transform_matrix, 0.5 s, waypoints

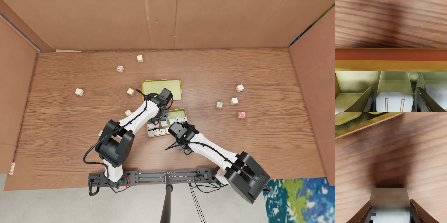R 153 -94 28, -1 0 -100, -18 -98 0, 34. L 299 43 34, -2 1 -100, 14 -99 -1, 36. Camera 65 1 932, 29 -1 -96, -4 -100 0
right matrix: 0.983 -0.182 -0.009 0.153 -0.182 -0.983 0.001 -0.094 -0.009 0.001 -1.000 0.028; gripper: 0.034
left matrix: 0.990 0.138 -0.019 0.299 0.138 -0.990 0.008 0.043 -0.018 -0.010 -1.000 0.034; gripper: 0.036

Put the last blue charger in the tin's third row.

right matrix: 0.987 -0.116 0.113 0.176 -0.130 -0.984 0.121 -0.085 0.097 -0.134 -0.986 0.098; gripper: 0.023
left matrix: 0.998 -0.007 0.065 0.303 -0.003 -0.998 -0.056 0.046 0.065 0.055 -0.996 0.102
